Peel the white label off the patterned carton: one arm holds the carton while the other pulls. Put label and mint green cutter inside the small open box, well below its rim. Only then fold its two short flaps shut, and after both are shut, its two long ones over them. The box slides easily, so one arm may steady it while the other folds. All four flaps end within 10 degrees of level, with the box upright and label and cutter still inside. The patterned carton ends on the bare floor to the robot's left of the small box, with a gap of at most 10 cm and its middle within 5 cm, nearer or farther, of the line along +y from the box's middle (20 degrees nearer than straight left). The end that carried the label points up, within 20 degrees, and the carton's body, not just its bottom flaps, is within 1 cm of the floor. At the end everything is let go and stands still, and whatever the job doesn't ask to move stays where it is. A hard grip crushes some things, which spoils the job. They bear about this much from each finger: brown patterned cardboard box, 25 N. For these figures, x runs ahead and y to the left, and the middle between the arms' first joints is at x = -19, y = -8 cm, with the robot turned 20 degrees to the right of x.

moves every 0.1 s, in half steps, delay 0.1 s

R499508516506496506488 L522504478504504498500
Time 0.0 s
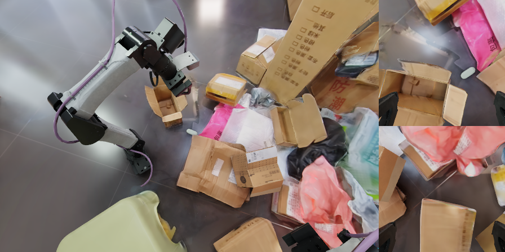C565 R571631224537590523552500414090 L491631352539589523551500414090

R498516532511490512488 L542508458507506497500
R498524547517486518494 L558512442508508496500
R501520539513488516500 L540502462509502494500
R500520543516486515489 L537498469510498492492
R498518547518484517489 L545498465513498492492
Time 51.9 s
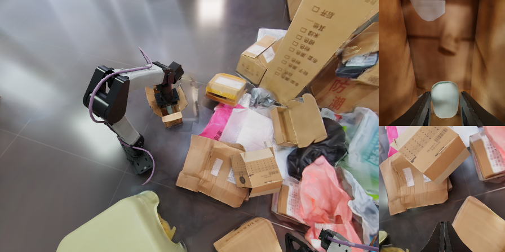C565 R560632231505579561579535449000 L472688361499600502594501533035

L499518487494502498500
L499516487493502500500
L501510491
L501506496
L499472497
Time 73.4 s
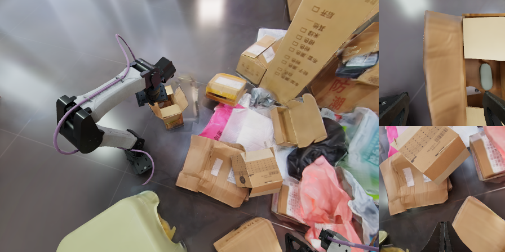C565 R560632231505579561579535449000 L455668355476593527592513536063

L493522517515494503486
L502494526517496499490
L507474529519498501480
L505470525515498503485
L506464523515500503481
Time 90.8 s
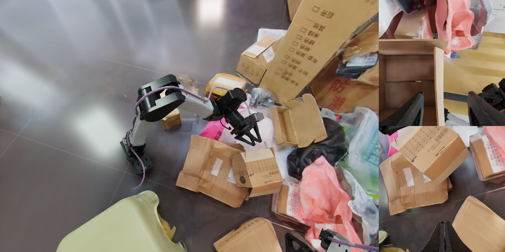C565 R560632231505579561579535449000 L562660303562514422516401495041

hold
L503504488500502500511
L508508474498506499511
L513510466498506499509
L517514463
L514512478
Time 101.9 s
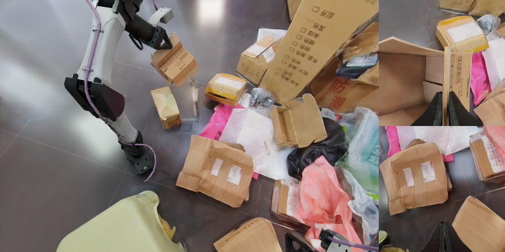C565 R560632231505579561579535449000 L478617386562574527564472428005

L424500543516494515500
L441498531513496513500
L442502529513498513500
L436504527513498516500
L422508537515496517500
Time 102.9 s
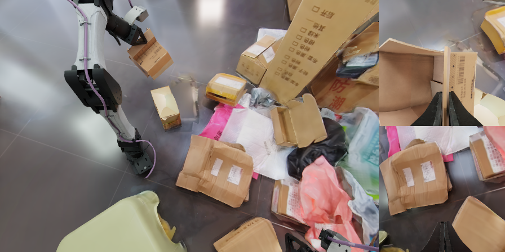C565 R560632231505579561579535449000 L450625402548578540571491430005

L422534530507504522500
L443526520505504518500
L444532516503504517500
L441538513501504517500
L428548515499502519500
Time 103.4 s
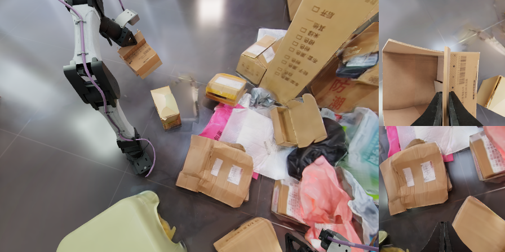C565 R560632231505579561579535449000 L440631406543580541570499429005

L439542512496502517500
L440546511496504517500
L437546511497504519500
L427550512497504519500
L440542508496502517500
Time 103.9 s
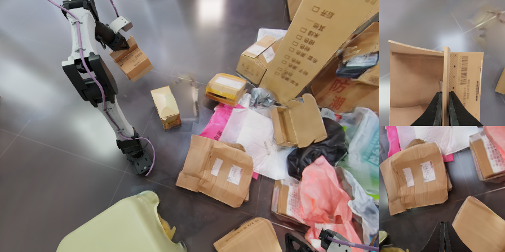C565 R560632231505579561579535449000 L428640410536584540569505428005

L441548509496502517500
L440552508495504518500
L433558511495504518500
L446572505494502516500
L467582495495502511500
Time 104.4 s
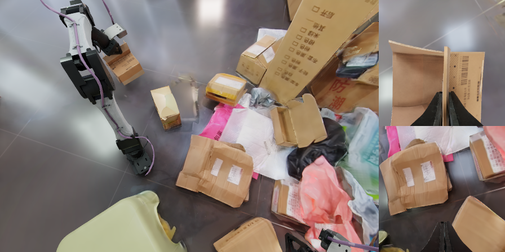C565 R560632231505579561579535449000 L416651413529587539568509427005

L505566470497502508500
L528536454500500507500
L538514436502498508500
L544522423496496507500
L543534428494494506500
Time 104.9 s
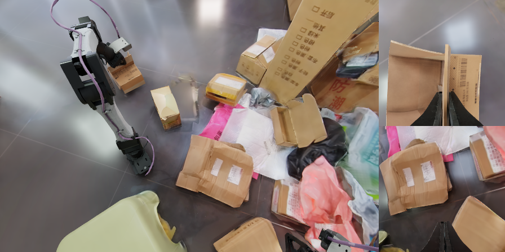C565 R560632231505579561579535449000 L422660405530587539566511425005

L540542436494494506500
L534542446496494507500
L530536455499492509500
L528532458500494507500
L529538457497494505500
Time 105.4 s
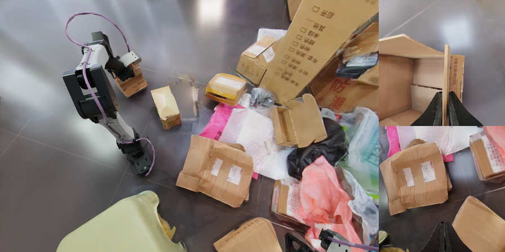C565 R560632231505579561579535449000 L432669393529588537565510425005

L523530462499492504500
L519518472503492507500
L509504482504494505500
L506502487502494504500
L506506487502494504500
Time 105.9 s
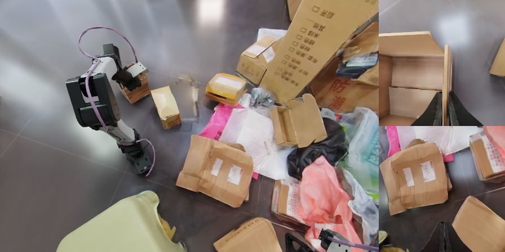C565 R560632231505579561579535449000 L437676388528589536566509426005

L508508484501496503500
L506504484
L502500489
L502504489
L503506488
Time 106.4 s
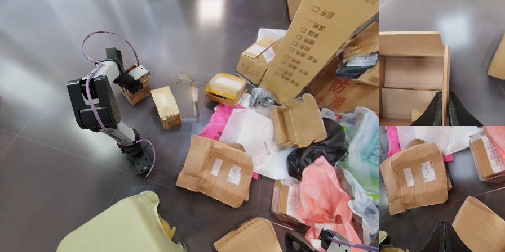C565 R560632231505579561579535449000 L438679386528589536566509426005

L503508488
L502508489
L502506489
L502506489496496502500
L501506488495496504500
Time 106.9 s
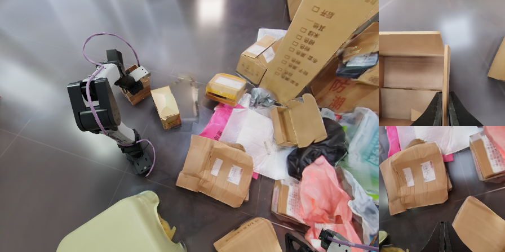C565 R560632231505579561579535449000 L439679386528588539567511426005

L501506488495498504500
L501506488495498504500
L499506487496498502500
L498506489
L498506489494498501500
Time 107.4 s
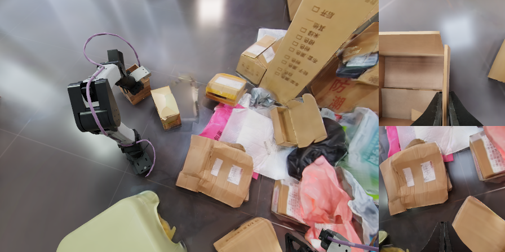C565 R560632231505579561579535449000 L439679386527588540567513427005

L499504490494498501500
L499504490
L498504492
L499502494
L499502494
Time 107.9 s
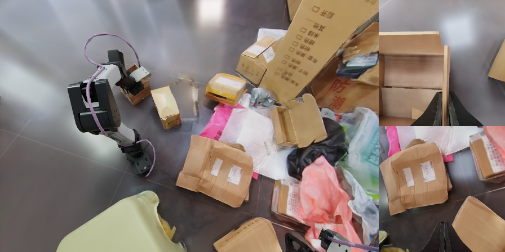C565 R560632231505579561579535449000 L439679385526588539567512427005

L501502496
L501502496
L501502496
L501502496
L501502496
L501502496
L501502496
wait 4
L498502499498500499526
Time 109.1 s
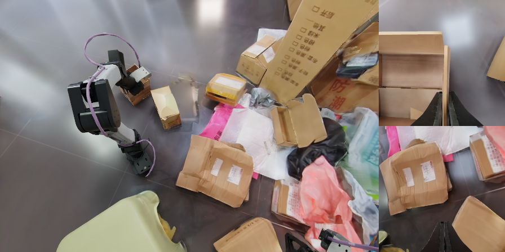C565 R560632231505579561579535449000 L439680384526589538567511427010

L498502499498500499526
L500498507503500499515
L500490522510502499500
L499490523510502499500
L499490523510502499500
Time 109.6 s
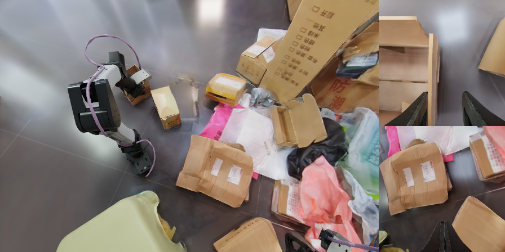C565 R560632231505579561579535449000 L439681382526591534568508427031

L497462515510502499500
L492432504510502499500
L491402499508502498500
L489382491508502498500
L497374483
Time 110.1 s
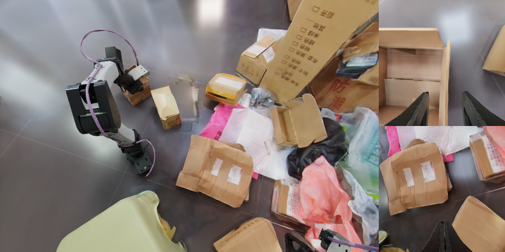C565 R560632231505579561579535449000 L437671384524589538568512428031

L501378474
L505416474495504497500
L506454473493504496500
L509486472493504496500
L507492478495502497500
